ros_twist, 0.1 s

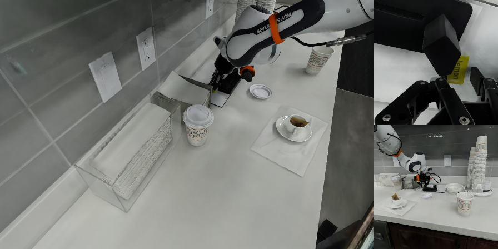R 754 70 19, 29 22 -93, -57 82 2, 35. Camera 271 601 576, 51 -43 -74, -64 -77 1

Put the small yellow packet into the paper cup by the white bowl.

twist: {linear: {x: -0.004, y: -0.002, z: -0.001}, angular: {x: -0.01, y: -0.01, z: -0.02}}
gripper: {position: 0.036}
